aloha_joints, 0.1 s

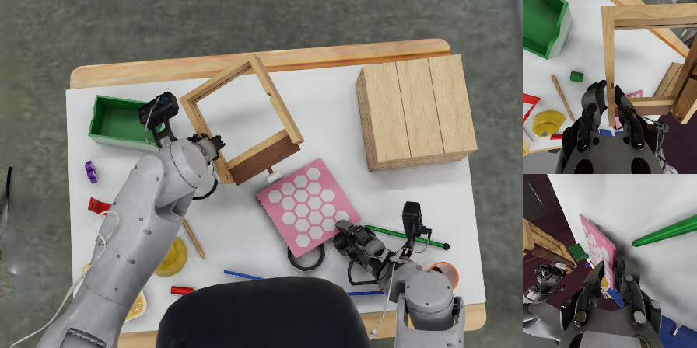R joints -111 -95 104 -99 -20 10 47, 291 -174 27, 63 47 -62, -59 -23 -77, 22. L joints 64 -83 -58 -87 52 52 -61, 454 68 116, 36 -19 -91, 37 -87 33, 13. Camera 186 -9 1345, 17 -1 -99, -8 -100 0
[1.117, -1.453, -1.019, -1.525, 0.906, 0.916, -1.068, 0.11, -1.945, -1.660, 1.823, -1.724, -0.349, 0.182, 0.814, 0.18]

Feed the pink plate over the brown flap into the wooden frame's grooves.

[1.117, -1.453, -1.019, -1.525, 0.906, 0.916, -1.068, 0.00, -1.920, -1.666, 1.814, -1.698, -0.357, 0.179, 0.800, 0.19]
